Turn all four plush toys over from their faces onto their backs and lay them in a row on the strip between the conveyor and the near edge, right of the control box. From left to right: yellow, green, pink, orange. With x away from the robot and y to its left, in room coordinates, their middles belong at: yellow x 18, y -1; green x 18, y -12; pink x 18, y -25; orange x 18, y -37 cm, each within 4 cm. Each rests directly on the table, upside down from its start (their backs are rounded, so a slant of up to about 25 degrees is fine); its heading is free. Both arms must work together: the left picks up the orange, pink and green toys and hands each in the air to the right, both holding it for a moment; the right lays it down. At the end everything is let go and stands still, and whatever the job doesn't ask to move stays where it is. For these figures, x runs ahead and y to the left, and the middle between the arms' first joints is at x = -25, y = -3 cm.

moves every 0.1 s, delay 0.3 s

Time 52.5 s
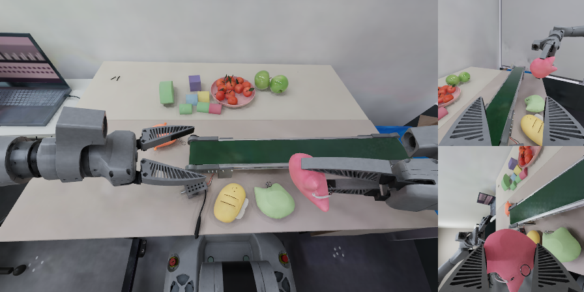C557 R548570281412542521544590504099e642526188 L493575299593528523526495403118e405491219

R517507499510492485500e500498504 L471514522496495513500
R515509499510492485500 L471514523496495513500
R515510498510492485500 L472514523496494512500
R514510498509492485500 L473514522495494512500
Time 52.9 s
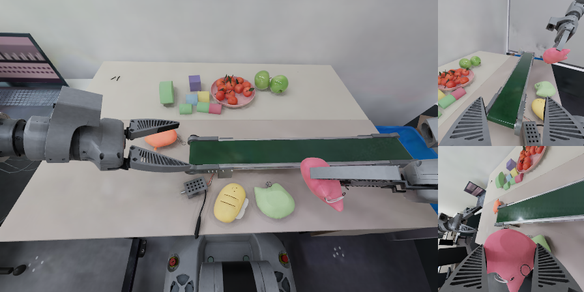C557 R557574282421558520561576522099e643523191 L483579307585545527532494406118e404485219

R513513496509492484500 L473515522495495513500
R513513497509492484500 L472514523496495513500
R513515497509493484500 L472514522496495513500e508496510
R512515499510493484500 L473514521495495513500
